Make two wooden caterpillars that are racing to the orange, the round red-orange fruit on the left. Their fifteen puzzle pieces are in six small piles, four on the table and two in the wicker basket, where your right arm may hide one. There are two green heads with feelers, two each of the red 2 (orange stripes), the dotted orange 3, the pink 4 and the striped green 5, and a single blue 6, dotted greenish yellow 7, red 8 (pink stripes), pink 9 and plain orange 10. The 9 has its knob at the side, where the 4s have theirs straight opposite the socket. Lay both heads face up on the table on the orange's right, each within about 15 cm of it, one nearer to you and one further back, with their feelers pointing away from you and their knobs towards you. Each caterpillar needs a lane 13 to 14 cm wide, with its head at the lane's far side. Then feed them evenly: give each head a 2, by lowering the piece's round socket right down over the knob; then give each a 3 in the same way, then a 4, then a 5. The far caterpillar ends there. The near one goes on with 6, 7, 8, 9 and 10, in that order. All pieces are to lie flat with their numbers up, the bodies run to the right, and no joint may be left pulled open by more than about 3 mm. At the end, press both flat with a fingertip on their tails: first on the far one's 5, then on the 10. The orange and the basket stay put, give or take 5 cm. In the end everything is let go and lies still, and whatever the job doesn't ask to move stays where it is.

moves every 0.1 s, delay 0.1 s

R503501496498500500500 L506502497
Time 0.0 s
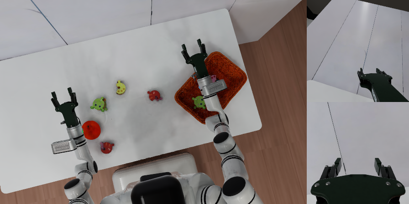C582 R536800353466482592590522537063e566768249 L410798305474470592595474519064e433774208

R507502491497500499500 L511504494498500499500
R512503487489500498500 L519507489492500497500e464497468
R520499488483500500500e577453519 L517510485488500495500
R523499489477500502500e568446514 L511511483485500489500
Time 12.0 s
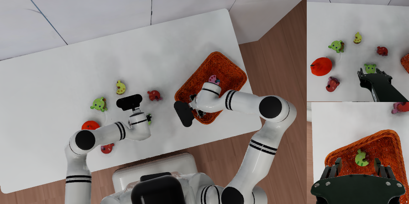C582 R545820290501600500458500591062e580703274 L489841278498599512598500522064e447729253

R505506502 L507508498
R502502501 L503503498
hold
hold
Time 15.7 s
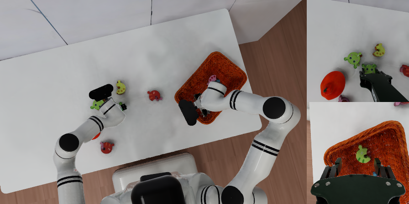C582 R546821291501600500459500591062e582703273 L459850290496599512593500536049e433736249

L499503499499500500515
L499502500500500500515
L500501499500500500511
hold
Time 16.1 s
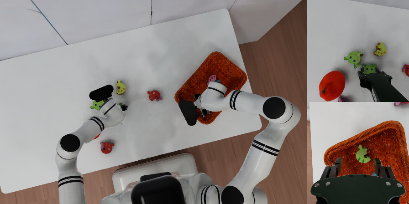C582 R546821291501600500459500591062e582703273 L459851290495599511593500536063e434738249

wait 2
L500499501
L500498502
L500495502
L499492502
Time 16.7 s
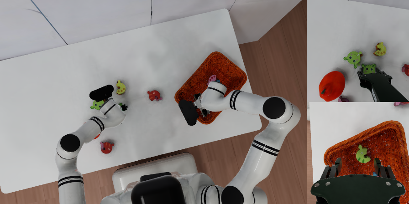C582 R546821291501600500459500591062e582703273 L459851290496599511593500536063e433737249

L497480502
L496470503500501500500
L484467508500511500500
L474468510500520500500
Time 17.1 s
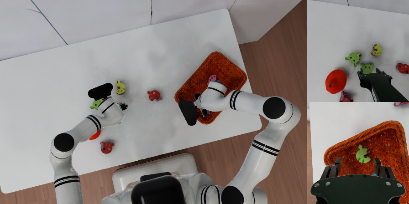C582 R546821291501600500459500591062e582703273 L458841291497599511596500526063e428731249

L465475510501522500500
L462481509501524500500
L463492509500519500500
L467499510501515500500
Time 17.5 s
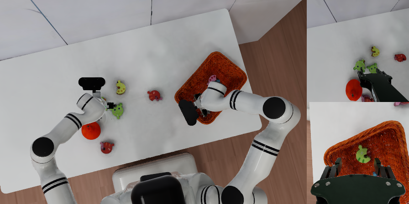C582 R546821291501600500459500591062e582703273 L444833296501599512600500490063e419726247

L480508505500508500500
L491512503e501515497
L501508500e502512498
L500504497
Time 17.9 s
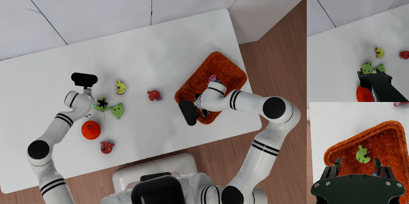C582 R546821291501600500459500591062e582703273 L439836297502599512599500484063e416729245

hold
hold
hold
L500507498
L501513498
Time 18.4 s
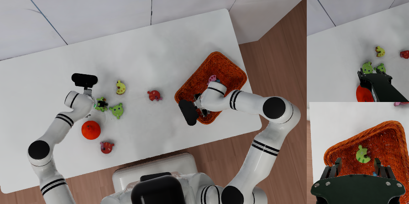C582 R546821291501600500459500591062e582703273 L439837297502599512599500484063e417731245

L501517498500501500500
L501518500
L501515501
L502511502
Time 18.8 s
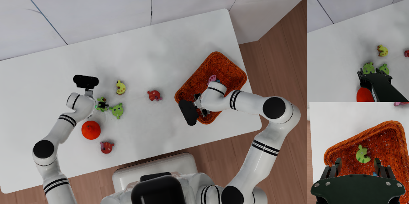C582 R546821291501600500459500591062e582703273 L438844297502599512599500483063e419734244

L502506501500500500494
L502502500500500499494
L501501501500500499477
L500500501500500500480
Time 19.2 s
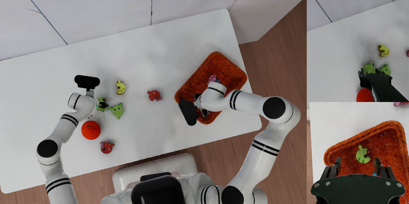C582 R546821291501600500459500591062e582703273 L438845298502599512598500482050e421736245

L501500500500500500488
L502500500500500500489
L500500500500500500489
hold
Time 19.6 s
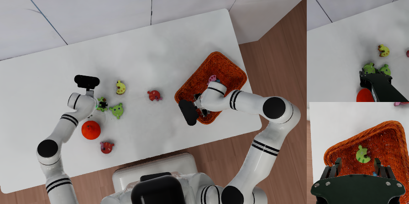C582 R546821291501600500459500591062e582703273 L439845298502599512598500482050e420735245

L500493500
L500485500
L506484495500505501490
L514487489500510501490
L519493484499521502490
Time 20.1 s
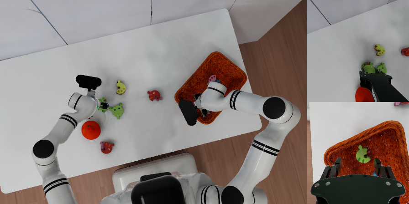C582 R546821291501600500459500591062e582703273 L444840295503599511597500475050e419732245

L518497484498531503490
L519500485498534503490
L520501485498535503490
L520502485498536502490
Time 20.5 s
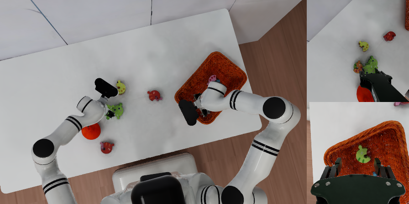C582 R546821291501600500459500591062e582703273 L451840288503600507572502431050e419731246

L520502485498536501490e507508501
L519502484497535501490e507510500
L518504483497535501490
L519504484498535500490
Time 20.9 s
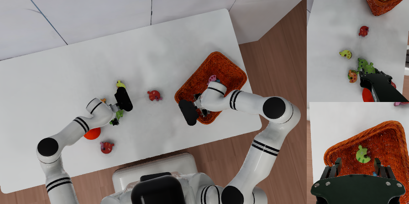C582 R546821291501600500459500591062e582703273 L459841282504600502525501403047e423733247

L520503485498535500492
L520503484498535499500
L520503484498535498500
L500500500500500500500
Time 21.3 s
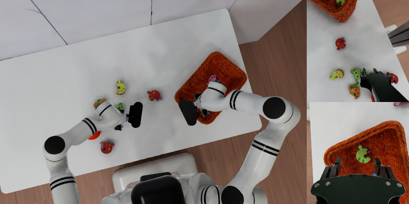C582 R546821291501600500459500591062e582703273 L467842276506600497470499404039e426734248

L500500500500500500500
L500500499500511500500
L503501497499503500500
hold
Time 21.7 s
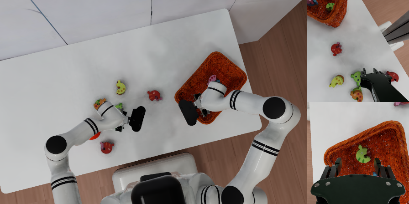C582 R546821291501600500459500591062e582703273 L467842276505600497471498404039e427735248

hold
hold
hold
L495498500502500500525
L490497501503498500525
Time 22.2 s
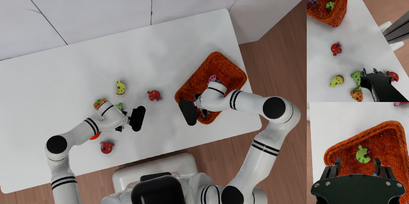C582 R546821291501600500459500591062e582703273 L467842275505600497470499405048e425734247

L480495505508494502515
L475494507513491504500
L473495508515491503500
L472496509516491503500
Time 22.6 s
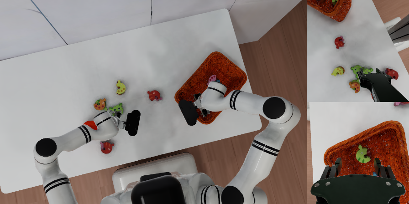C582 R546821291501600500459500591062e582703273 L459840277501599513482513403063e418732245

L479502506511495502500
L488507504505499501500
L495505502
L499502501
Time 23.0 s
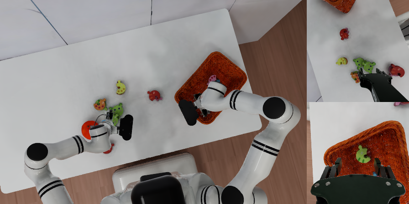C582 R546821291501600500459500591062e582703273 L452841279498597523486523404063e413732242

hold
hold
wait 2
L501505499501501498500
L502510499502503497500
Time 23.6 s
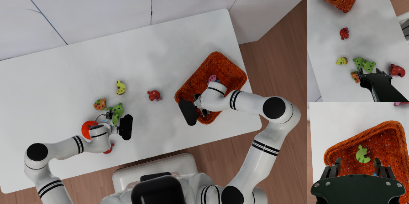C582 R546821291501600500459500591062e582703273 L453842279500597524486524404063e412733241

L500514499501503498500
L501516501501502498500
L502514502
L501512502
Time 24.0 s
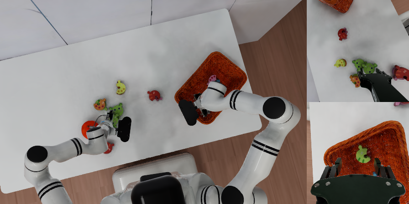C582 R546821291501600500459500591062e582703273 L453848279503597525484526405063e412736239

L501506502500500500494
L501502499500500500494
L500500500500500500477
L500500500500500500480
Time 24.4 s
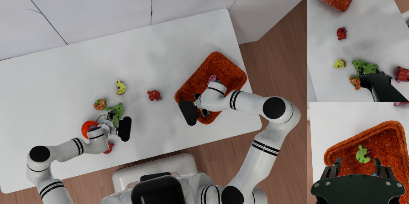C582 R546821291501600500459500591062e582703273 L453850280503597526484526405050e412738239

L500500500500500500489
L500500500500500500490
L500500500500500500490
L500500500500500500490
L500493500
L500486500
L499481499500488497490
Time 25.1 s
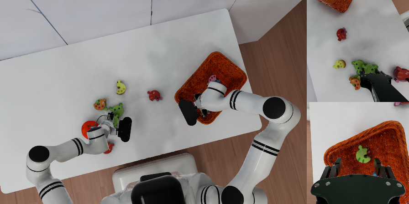C582 R546821291501600500459500591062e582703273 L454847279504597525484526405049e412737239

L499481497499477494490
L499488494497470493490
L499493492496465492490
L501496491496464491490
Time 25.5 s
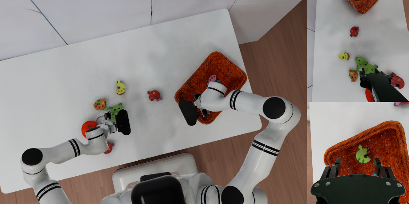C582 R546821291501600500459500591062e582703273 L454841278503597524529522407049e409737237

L503498490497464491490
L503500490497464491490
L503500491496465491490
L502500491496464492490
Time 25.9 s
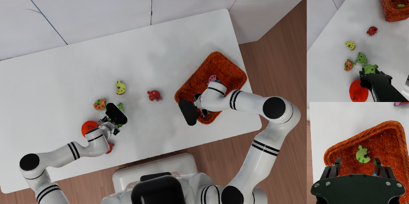C582 R546821291501600500459500591062e582703273 L456840275505597522577510437049e408742233

L503500490496464492490
L504501490496465492490
L503501491496464492490
L504501490496464492490
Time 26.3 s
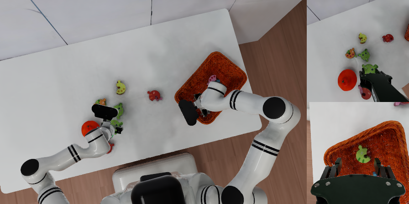C582 R546821291501600500459500591062e582703273 L457840272506598519599497488049e409749228

L504501490496464493490
L504502491495464493490
L504502491495464493490
L504502490495463494490
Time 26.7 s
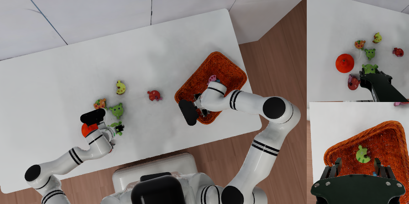C582 R546821291501600500459500591062e582703273 L458840269506598516589487543049e411755223

L505502490496464494490
L505502491496464494490
L504502491495463494490
L504502491495464494490
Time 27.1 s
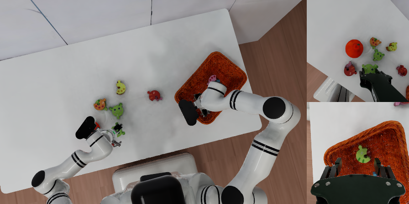C582 R546821291501600500459500591062e582703273 L460840265507599514550485585049e415762219

L505503491495464494490
L505504491495463495490
L505504491495464495490
L504504491495465495490e509508491
